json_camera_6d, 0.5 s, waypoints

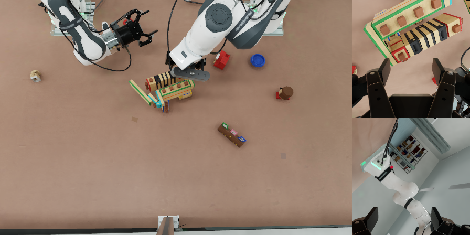R -100 -420 1019, 86 -50 11, -38 -78 -50, 84. L 13 -192 898, -26 13 96, -96 -11 -25, 66. Camera 1050, 2 -32 -95
{"right": {"position": [-0.100, -0.420, 1.019], "rotation": [-0.337, -0.389, 0.857, -0.382, -0.776, -0.502], "gripper": 0.084}, "left": {"position": [0.013, -0.192, 0.898], "rotation": [-0.071, 0.985, -0.158, -0.963, -0.109, -0.247], "gripper": 0.066}}

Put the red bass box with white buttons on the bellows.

{"right": {"position": [-0.108, -0.484, 1.046], "rotation": [-0.413, 0.012, 0.911, -0.665, -0.687, -0.292], "gripper": 0.083}, "left": {"position": [0.016, -0.183, 0.893], "rotation": [0.367, 0.930, -0.019, -0.857, 0.330, -0.396], "gripper": 0.065}}
